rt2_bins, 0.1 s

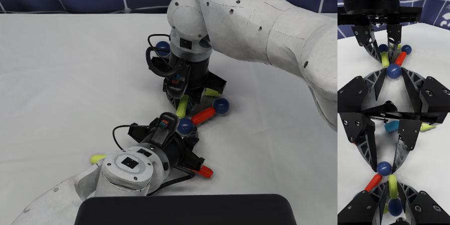R 456 -7 24, -23 9 -97, 37 93 0, 19. L 404 -8 20, 70 -40 -59, -50 -87 0, 34. Camera 4 3 854, 46 2 -89, 1 -100 -2

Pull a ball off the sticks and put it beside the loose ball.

0 129 129 128 128 129 118 236 128 128 128 128 128 128 186
